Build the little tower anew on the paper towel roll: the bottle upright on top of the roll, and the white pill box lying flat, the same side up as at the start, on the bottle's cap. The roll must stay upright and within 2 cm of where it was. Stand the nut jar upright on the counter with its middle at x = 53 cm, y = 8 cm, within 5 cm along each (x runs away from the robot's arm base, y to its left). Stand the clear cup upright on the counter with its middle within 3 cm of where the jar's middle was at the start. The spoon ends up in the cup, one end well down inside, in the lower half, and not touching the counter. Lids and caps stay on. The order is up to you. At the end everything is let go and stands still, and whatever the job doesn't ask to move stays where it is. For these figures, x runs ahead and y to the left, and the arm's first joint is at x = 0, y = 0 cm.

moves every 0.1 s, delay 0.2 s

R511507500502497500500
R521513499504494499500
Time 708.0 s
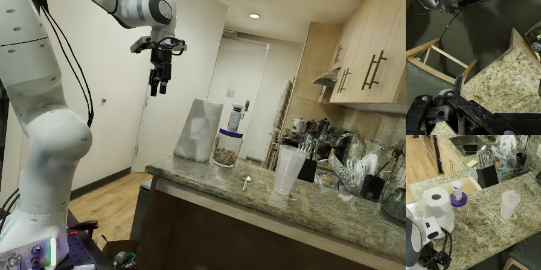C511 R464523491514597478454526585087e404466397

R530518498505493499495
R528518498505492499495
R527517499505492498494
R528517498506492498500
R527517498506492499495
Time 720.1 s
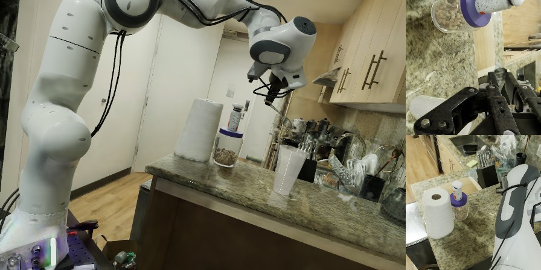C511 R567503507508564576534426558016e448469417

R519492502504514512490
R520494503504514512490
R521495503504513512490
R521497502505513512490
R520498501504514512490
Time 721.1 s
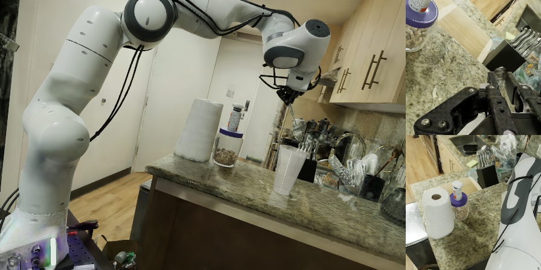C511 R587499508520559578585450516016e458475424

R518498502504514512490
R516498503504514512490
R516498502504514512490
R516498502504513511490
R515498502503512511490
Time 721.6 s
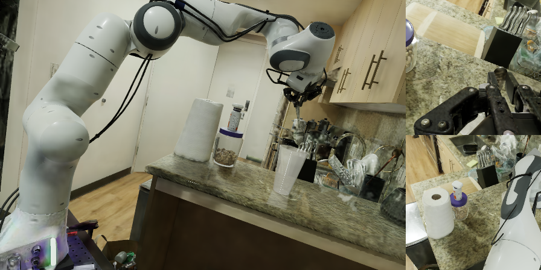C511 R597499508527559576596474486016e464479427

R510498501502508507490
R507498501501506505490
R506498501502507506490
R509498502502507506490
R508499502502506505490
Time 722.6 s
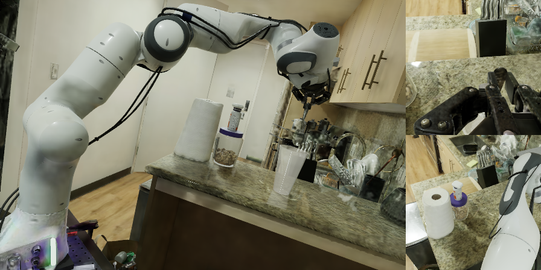C511 R605499508533560573591499459016e470485430

hold
hold
hold
hold
hold
hold
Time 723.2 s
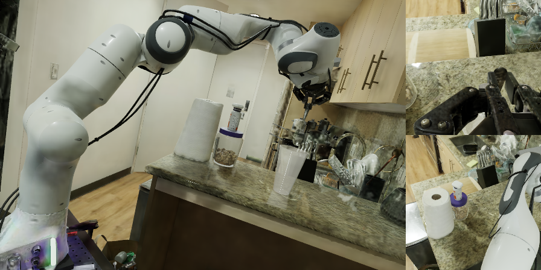C511 R606499508533561572591500458016e471486431

hold
R501511502499500501490
R502523503497500501490
R503531504496501501490
R502529505496501501490
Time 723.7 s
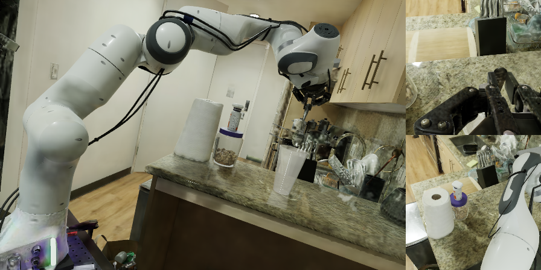C511 R606502509532562572591500459016e471486431

R501527503497500502490
R502528502497500502490
R502529502497500501490
R501529503496500501490
R500529503496500501490
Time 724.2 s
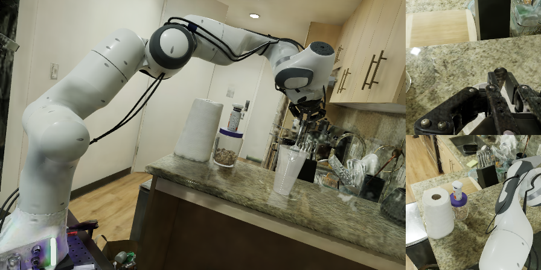C511 R607518510530568567591501458016e472489434

R501529502497500501490
R501529502497500501490
R501528502497500501490
R501516502
R501513501499500500490
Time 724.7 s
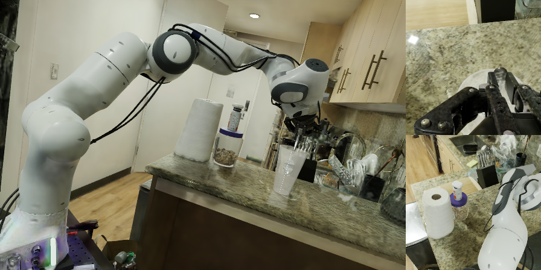C511 R607533512528573562591501458016e474492437

R500514500499500500490
R500518501498500501490
R500513502
R500507501
R500506500
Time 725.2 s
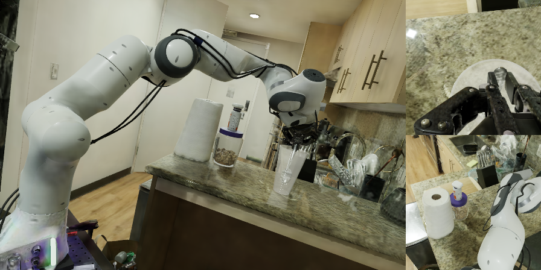C511 R608542512528575560591500458016e475494438

R500508500
R500508501
R500507500
R500507500
R500506501
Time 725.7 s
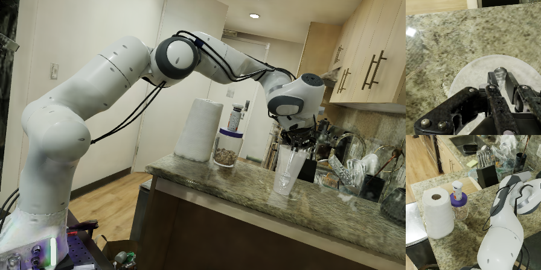C511 R608545512528575560591500458016e475494439

R500503501
hold
hold
hold
hold
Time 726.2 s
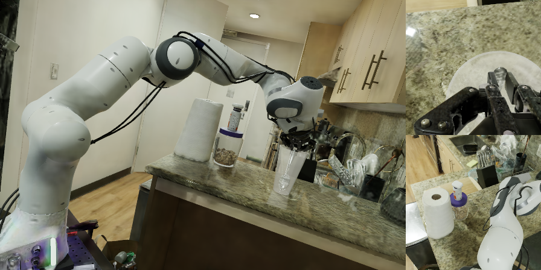C511 R608547512528575560591500458016e475494439

hold
hold
R500500500500500500514
R500500500500500500512
R500500500500500500512
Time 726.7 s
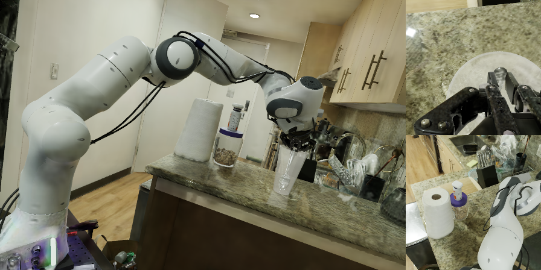C511 R608547512528575560591500458016e475494439

R500499500500500500505
R499485499
R499470497
R492457500501497501500
R487456502502494501500
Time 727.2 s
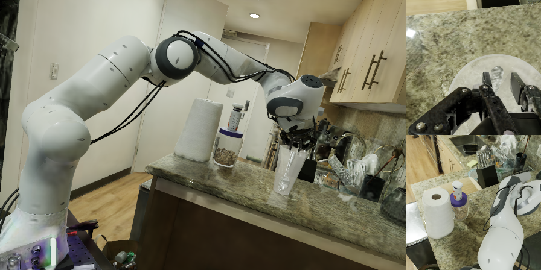C511 R608543512528574561591500458029e475493438

R480474509504491500509
R476491514506489500509
R474502518508488501513
R475501517508488500506
R475498515508487500511
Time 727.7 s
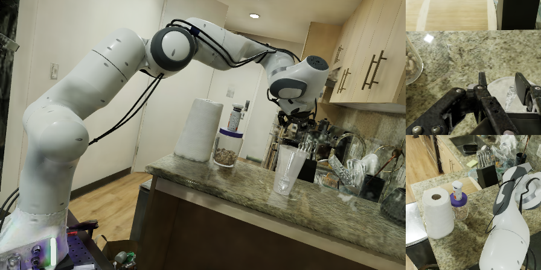C511 R598529517518570569596503472039e472489434

R474499516507488500506
R474500516507488501512
R474500517508488500507
R474500516508487500513
R475500515508487500506
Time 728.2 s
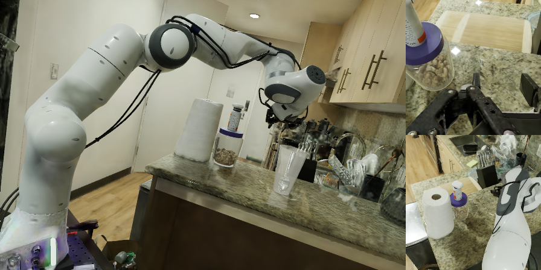C511 R585528526501559581600505495054e471486432

R475499516507488501511
R476500516507488501506
R475500517508488500513
R477500516508488500508
R486500509504493500506
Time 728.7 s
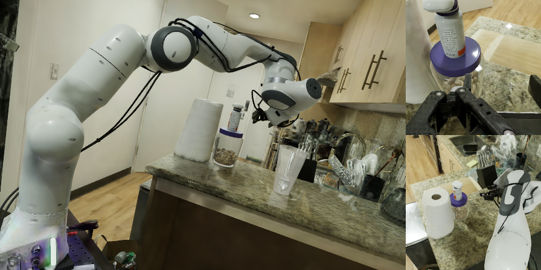C511 R571528535481547586598504519069e472487432

R489500507503494500506
R488498508504493500506
R487500509504493501506
R492502506503495501500
R492500505502496500500
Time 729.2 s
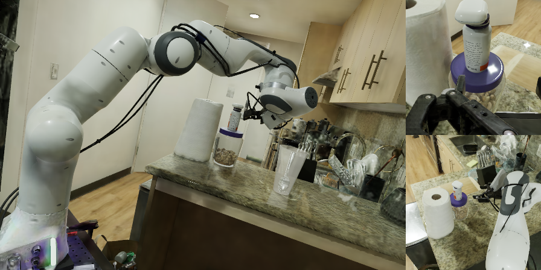C511 R561528541468539586594502534083e474489432

R493499504502497500500
R495500504502497500500
R495501503502497500500
R495501503502497501500
R495500504501497501500
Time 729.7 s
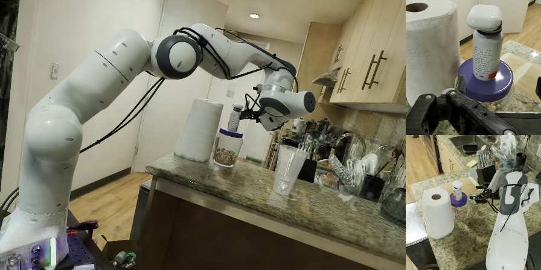C511 R558528543463536586592500539083e475490433

R498500502
hold
hold
hold
hold
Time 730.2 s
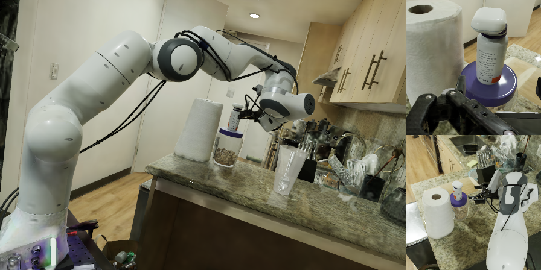C511 R556527544460534585591500542083e476492434

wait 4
R495504510
R489509521
R486512530
R488511528
R495505514
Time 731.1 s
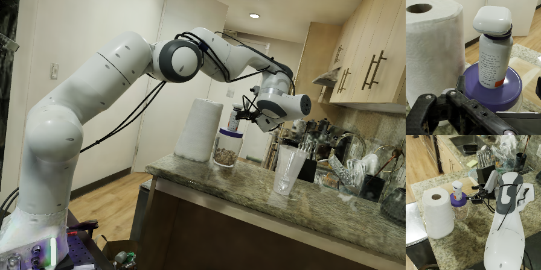C511 R553530550460535585590501543083e475492435

R496504511501500500491
R495504512501500500491
R493506516501500500494
R496504511
R498501507
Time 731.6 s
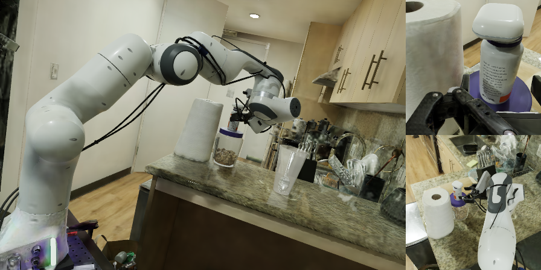C511 R549534559459534585590501543074e475494439

R499501506
R497503508
R497503508
R498502507
R498501507
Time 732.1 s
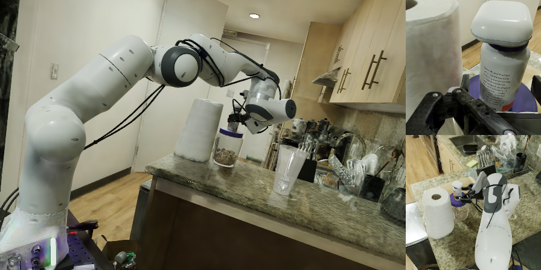C511 R548535562459534585590500543074e475495440

R498502506
R499501504500501500460
R500500501500501500460
R500499500500501500460
R500499500500500500460
